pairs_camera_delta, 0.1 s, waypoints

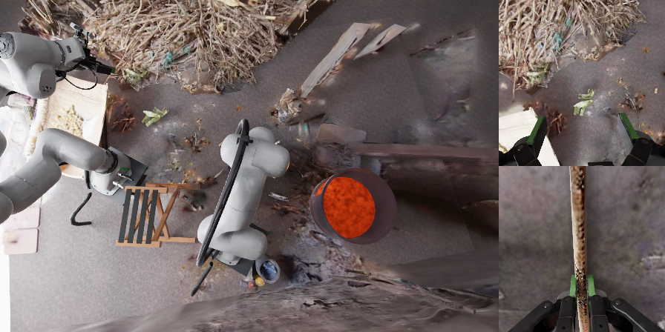R 52 -16 1448, 0 21 98, 65 -74 16, 15. L -581 -407 972, 23 -25 94, 88 47 -9, 91. Camera 1424, 0 -21 -98

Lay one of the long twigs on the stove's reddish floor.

R: position x=-2 y=+3 z=-3 rotation rx=-0.4 ry=+0.0 rz=+0.4 grip=-15
